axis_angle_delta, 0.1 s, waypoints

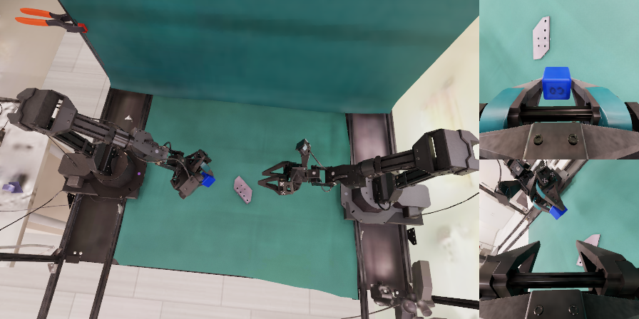R -11 -73 160, -2 95 -32, 71 -21 -67, 60. L -12 128 98, -2 -57 -82, -67 62 -41, 40. Camera -301 -4 1026, 37 2 -93, 10 -99 2

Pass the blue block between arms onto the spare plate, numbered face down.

right position: 0.4 -0.3 0.8; rotation: 1.00 0.02 -0.05 11.7; gripper: 6.1
left position: 0.3 -2.5 2.4; rotation: -1.00 0.03 0.07 15.3; gripper: 2.8
